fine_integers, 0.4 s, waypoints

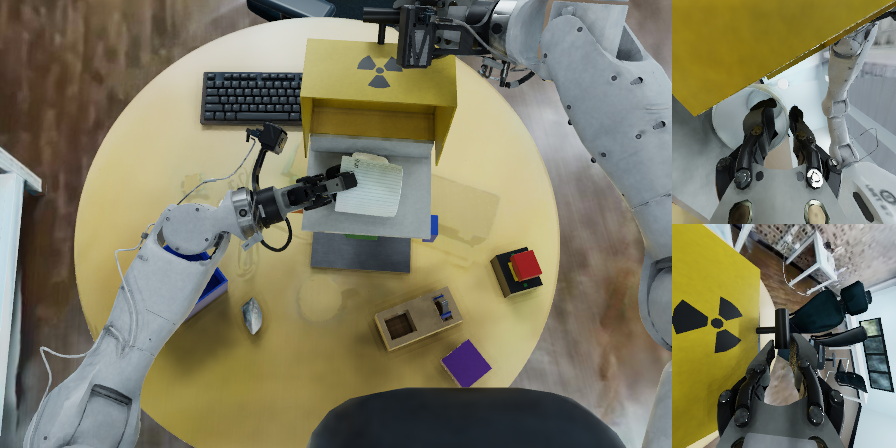R 689 -59 442, 50 74 -45, 71 -6 70, 20. L 510 15 295, 26 -96 13, -35 3 94, 16. Camera 182 41 1030, 33 -1 -94, -2 -100 0
68913,-5943,44203,-15592,-21242,-16281,2008,50970,1500,29526,14587,-527,4887,1605

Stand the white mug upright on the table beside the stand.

68911,-5943,44205,-15581,-21253,-16276,0,50703,1466,31386,14598,-550,4870,0
